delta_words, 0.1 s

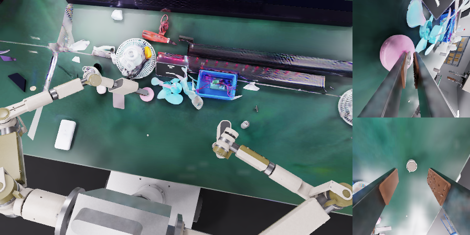R 197 1293 132, -1 100 -3, -8 -3 -100, 50. L -166 1379 403, 76 64 -5, 64 -77 -6, 9. Camera 1420, 0 98 19, 100 0 0

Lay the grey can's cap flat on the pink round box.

R right 0 close 1 L left 8 tipaway 0 close 1
